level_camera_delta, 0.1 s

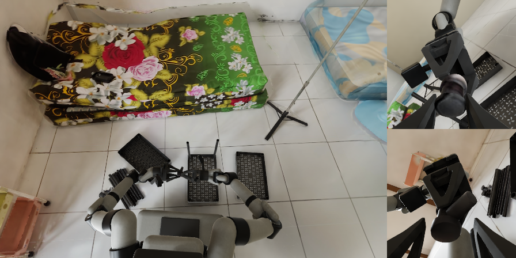R -33 1095 328, -100 1 6, 3 91 40, 54. L -60 1095 331, 100 0 -6, -4 73 -68, 32. Camera 1379, 2 87 49, 100 -2 0

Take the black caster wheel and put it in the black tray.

R497499498499500500501 L500500500500500500468
